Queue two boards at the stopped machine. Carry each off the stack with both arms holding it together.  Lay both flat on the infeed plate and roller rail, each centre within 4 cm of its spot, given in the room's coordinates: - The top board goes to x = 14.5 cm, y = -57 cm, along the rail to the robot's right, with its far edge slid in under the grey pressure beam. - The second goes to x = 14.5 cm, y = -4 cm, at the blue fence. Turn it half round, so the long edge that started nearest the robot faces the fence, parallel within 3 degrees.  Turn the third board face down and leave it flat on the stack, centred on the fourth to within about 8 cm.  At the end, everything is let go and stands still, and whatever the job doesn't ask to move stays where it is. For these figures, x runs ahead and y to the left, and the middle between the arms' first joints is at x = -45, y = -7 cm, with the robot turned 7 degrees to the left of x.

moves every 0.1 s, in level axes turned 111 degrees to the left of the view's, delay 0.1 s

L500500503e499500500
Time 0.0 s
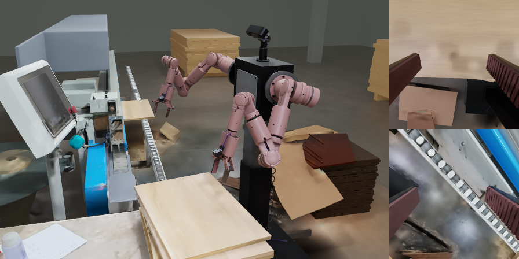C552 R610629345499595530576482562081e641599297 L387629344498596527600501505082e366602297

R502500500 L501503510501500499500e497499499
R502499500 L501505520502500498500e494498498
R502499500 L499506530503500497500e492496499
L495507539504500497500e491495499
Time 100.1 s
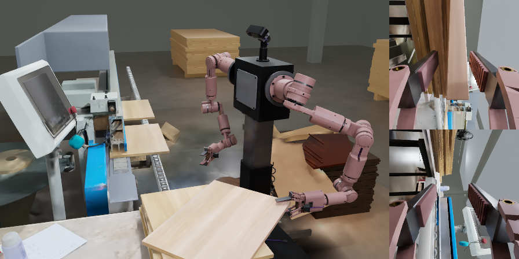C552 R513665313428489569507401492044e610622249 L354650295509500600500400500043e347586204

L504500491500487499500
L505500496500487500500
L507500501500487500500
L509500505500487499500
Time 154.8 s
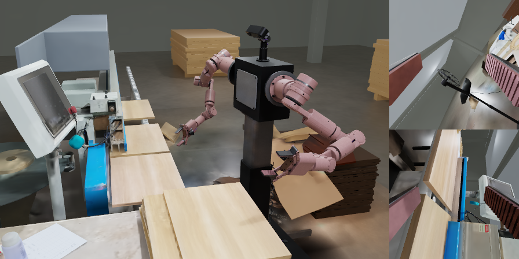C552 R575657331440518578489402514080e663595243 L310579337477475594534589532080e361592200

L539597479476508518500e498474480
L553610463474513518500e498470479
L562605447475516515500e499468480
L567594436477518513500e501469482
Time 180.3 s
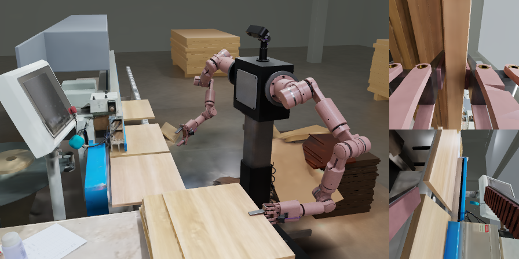C552 R575657331440518578489402514080e663595243 L351653326512500599500400500028e334590238

L499500500500500499507
hold
hold
hold
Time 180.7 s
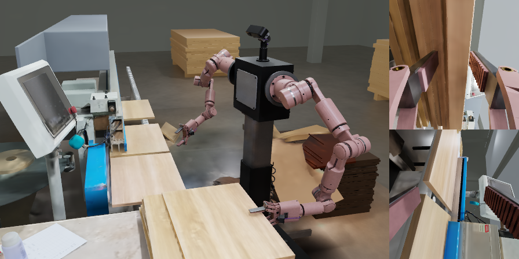C552 R575657331440518578489402514080e663595243 L351654326512500599500400500043e334590238

L499500494
L499500488
L499500486
L498500485
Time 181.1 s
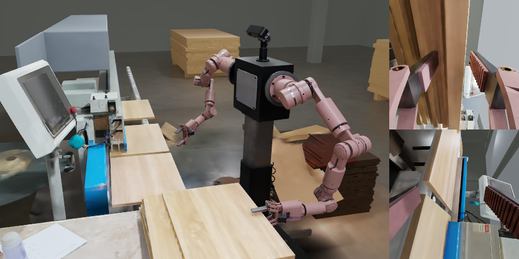C552 R575657331440518578489402514080e663595243 L351653323513500599500400500043e334590237

L498500486
L498501486
L498500486
L499499486
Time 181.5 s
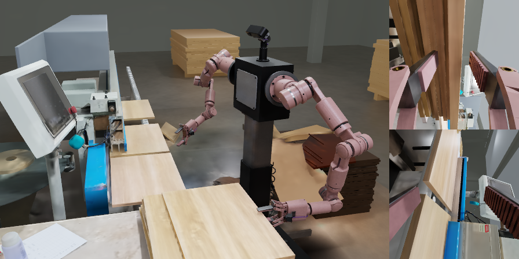C552 R575657331440518578489402514080e663595243 L350653317513500599500400500043e335589234

L499499486
L498499486
L498498486
L499499490
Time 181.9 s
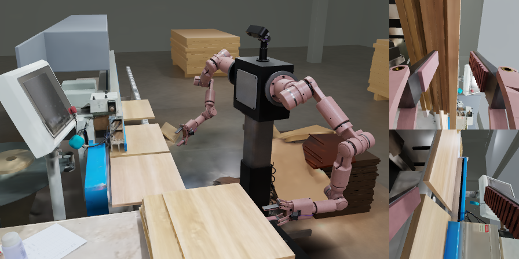C552 R575657331440518578489402514080e663595243 L350652311513500599500400500043e335589232

L500494495
L500488499
L499487500
L499492500
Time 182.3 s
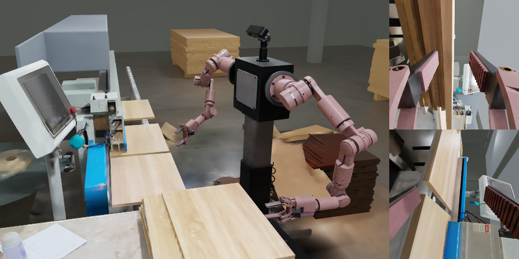C552 R575657331440518578489402514080e663595243 L350649309513500599499400500043e334586231

L500496505
L502496511
L501495513
L501496509e496497510
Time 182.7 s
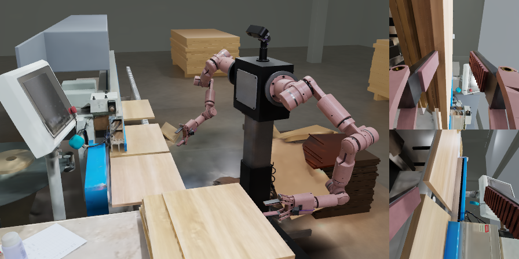C552 R575657331440518578489402514080e663595243 L351647312513501599499400501043e332584232

L501498510e497499510
L502500513
L502499515
L502499515
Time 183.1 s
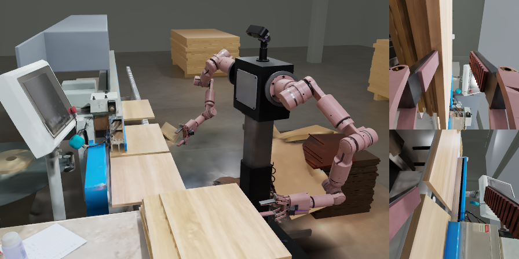C552 R575657331440518578489402514080e663595243 L351647316513501599499400501043e331583235

L501499510
L501500509
L501500512
L502499514
